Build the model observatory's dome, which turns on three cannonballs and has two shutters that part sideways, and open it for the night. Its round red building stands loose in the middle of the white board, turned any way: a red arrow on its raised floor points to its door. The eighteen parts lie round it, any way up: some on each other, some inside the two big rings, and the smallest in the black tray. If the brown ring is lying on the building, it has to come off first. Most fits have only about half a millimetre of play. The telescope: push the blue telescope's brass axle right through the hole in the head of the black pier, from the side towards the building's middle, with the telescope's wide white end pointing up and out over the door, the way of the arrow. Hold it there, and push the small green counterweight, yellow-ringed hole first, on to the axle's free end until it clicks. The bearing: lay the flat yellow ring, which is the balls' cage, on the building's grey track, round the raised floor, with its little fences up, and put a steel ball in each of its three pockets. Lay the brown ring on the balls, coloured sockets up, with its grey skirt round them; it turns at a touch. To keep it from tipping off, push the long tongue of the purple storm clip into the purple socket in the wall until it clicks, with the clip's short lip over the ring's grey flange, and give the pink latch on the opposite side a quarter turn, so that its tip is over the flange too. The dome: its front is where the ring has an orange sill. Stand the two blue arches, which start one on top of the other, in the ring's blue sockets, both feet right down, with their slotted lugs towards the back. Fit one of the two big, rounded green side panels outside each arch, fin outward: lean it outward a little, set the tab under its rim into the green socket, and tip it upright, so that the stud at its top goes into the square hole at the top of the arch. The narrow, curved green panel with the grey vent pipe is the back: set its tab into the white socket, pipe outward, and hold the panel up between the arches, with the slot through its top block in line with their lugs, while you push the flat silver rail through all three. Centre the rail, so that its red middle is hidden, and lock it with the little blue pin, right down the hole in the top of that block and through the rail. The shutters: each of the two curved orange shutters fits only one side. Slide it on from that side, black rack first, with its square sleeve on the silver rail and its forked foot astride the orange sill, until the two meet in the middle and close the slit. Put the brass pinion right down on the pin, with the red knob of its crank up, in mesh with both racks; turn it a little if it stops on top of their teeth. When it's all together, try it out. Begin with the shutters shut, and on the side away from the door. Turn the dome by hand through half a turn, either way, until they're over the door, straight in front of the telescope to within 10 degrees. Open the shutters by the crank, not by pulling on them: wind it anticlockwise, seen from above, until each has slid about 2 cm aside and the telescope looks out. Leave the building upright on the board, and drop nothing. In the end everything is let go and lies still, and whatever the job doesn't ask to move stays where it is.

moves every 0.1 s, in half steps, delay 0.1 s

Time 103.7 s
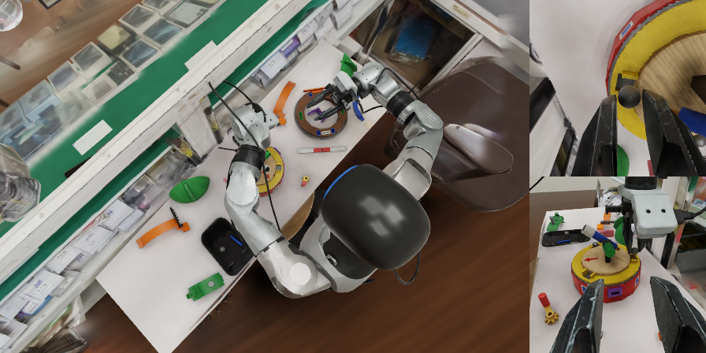C576 R526692337414517451450500587031e590675321 L486714322500600499563499422015e487661279

hold
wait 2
L500506500
L498510500
L498514498500498500490
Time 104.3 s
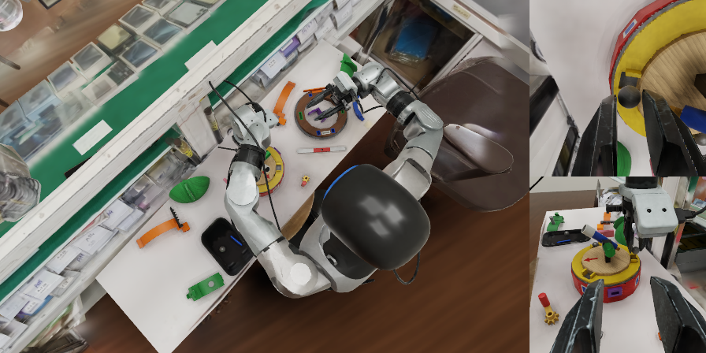C576 R526692337414517451450500587031e590675321 L485713323498600499562501422015e487661279

L501514496
L501516496
L502518498
L502516498
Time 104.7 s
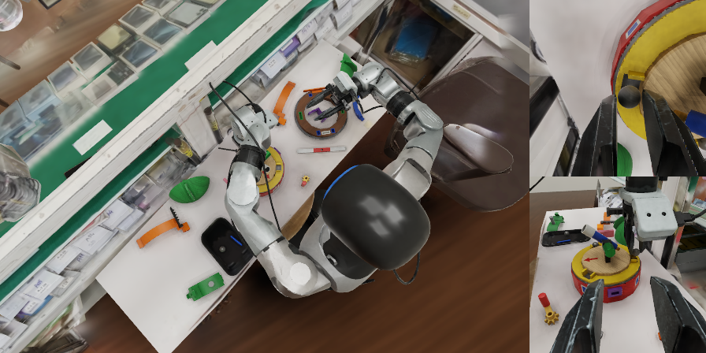C576 R526692337414517451450500587031e590675321 L485715323498600500563501422015e487662279

L502510498e498496500
L501508496e498494498
L505506495
L501504496
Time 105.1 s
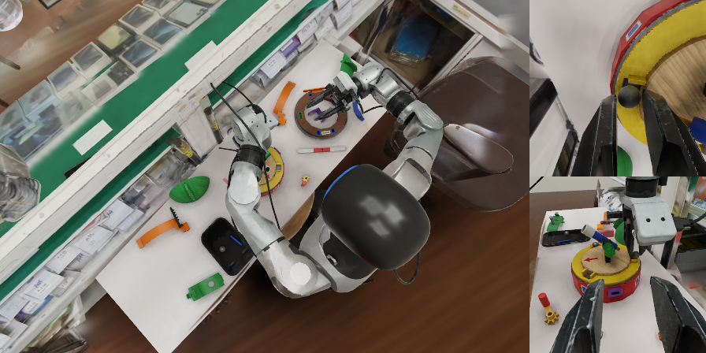C576 R526692337414517451450500587031e590675321 L485716323497600500563501422015e487662279

hold
hold
L502500500500500498514
L500500502500500502507
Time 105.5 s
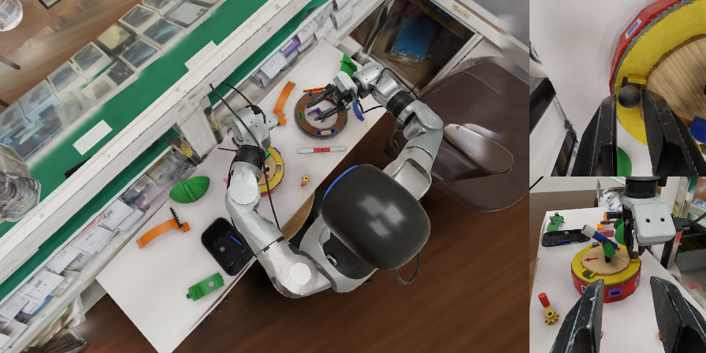C576 R526692337414517451450500587031e590675321 L485717322498600499563501422016e487662279

hold
L498500502
L500490502
L500480502
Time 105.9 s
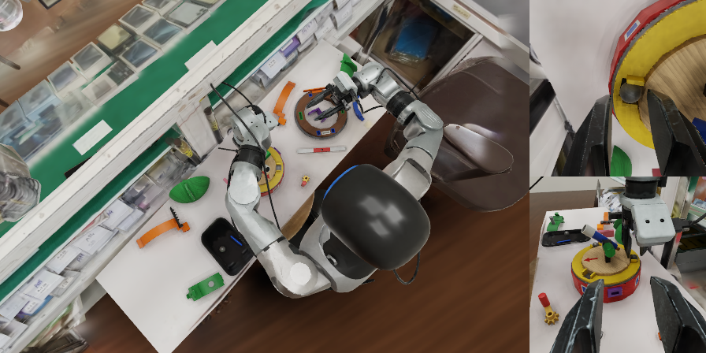C576 R526692337414517451450500587031e590675321 L485716322498600500563501422022e487661279

L502464500
L502452498
L502466498
L503488495
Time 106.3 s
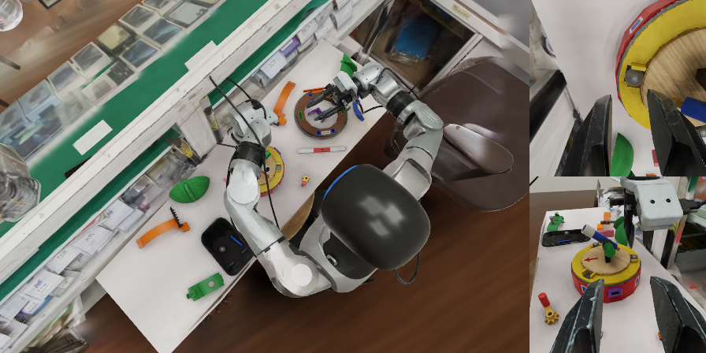C576 R526692337414517451450500587031e590675321 L485710323496600501563503422022e487658279

L501500496
hold
hold
hold
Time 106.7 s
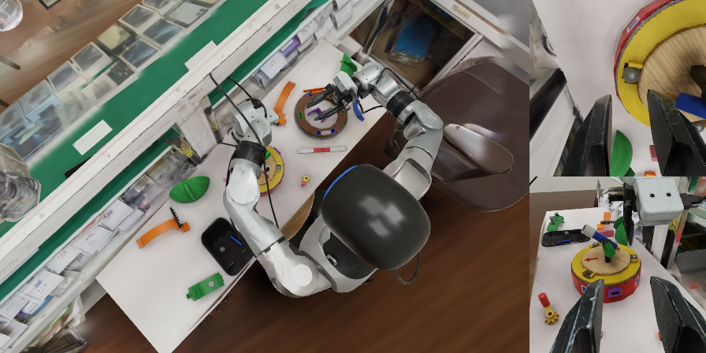C576 R526692337414517451450500587031e590675321 L485709323497600500563502422022e486657279

L498482488503504493510
L496462480506510487510
L498450460517526474506
L506450444526542465500
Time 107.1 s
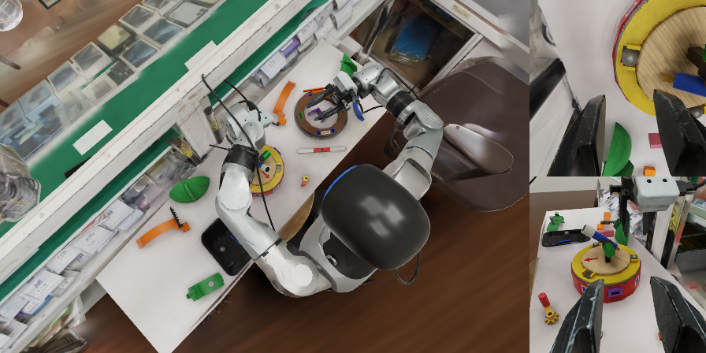C576 R526692337414517451450500587031e590675321 L482705320501600502562501421031e481655274

L506462424534552465500
L511472418541558468500e435504354
L507484411543556480500e459506349
L504492406540554488500
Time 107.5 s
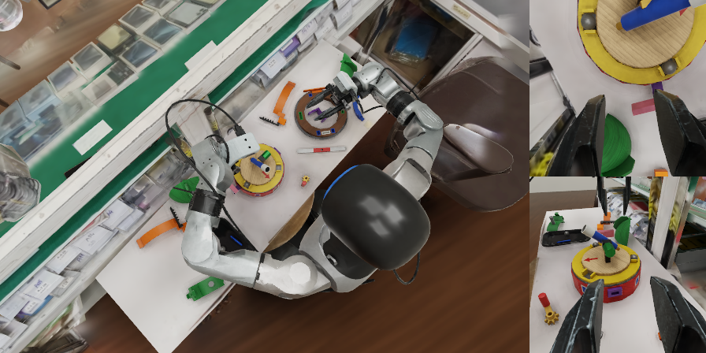C576 R526692337414517451450500587031e590675321 L477700304521596517543506410031e467654251

L500508404533550502500
L495514409527548513500
L491526410517546523500
L486534407509546527500
